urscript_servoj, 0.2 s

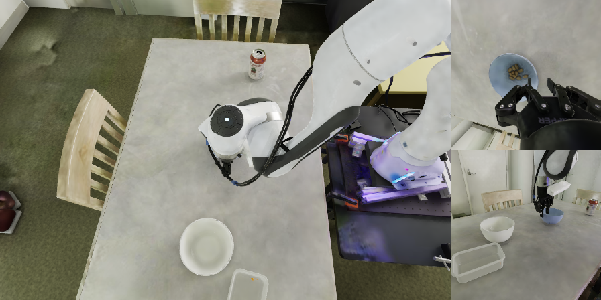R joints 18 26 -11 -123 -14 148 17, 560 32 78, -1 -21 -98, -1 98 -21, 47. Camera 540 395 852, 4 -45 -89, -100 -7 0
servoj([0.3085, 0.4624, -0.1985, -2.1471, -0.2410, 2.5792, 0.3040])
rq_move(119)

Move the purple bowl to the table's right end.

servoj([0.2973, 0.5021, -0.1989, -2.1433, -0.2356, 2.6225, 0.2946])
rq_move(132)
